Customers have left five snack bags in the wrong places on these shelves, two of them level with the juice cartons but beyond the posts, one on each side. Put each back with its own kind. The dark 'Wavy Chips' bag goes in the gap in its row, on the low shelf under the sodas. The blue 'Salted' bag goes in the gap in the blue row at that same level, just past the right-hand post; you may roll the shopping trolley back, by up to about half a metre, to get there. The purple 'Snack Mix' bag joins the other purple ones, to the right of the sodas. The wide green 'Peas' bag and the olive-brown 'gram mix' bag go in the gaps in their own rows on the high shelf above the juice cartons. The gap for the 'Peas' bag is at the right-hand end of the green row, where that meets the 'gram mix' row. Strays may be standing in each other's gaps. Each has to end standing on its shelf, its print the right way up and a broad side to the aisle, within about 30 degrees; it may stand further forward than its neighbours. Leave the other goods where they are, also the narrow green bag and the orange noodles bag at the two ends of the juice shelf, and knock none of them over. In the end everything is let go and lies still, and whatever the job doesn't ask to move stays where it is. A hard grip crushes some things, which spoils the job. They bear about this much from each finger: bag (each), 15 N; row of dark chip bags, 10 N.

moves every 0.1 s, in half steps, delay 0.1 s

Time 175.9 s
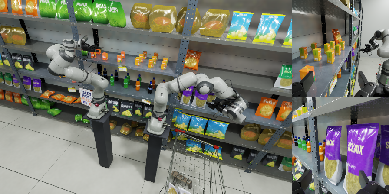C534 R671711562447504585585502553089e617633507 L393623638599513501501500400085e348615519

done
